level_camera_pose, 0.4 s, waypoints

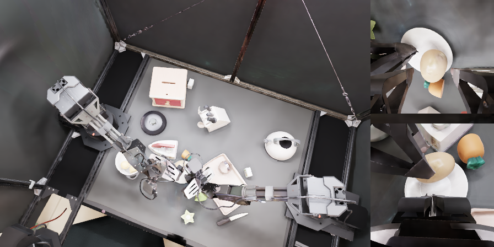R 10 1046 97, -55 75 37, 74 23 63, 0. L -29 1017 132, 44 90 6, -77 34 53, 56. Camera 1064, 1 95 30, 100 -1 0
R502761274445575537574523563000 L493754283544590506423534553056

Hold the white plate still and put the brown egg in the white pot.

R502764275445574537574523564000 L493757283543590507423534554056
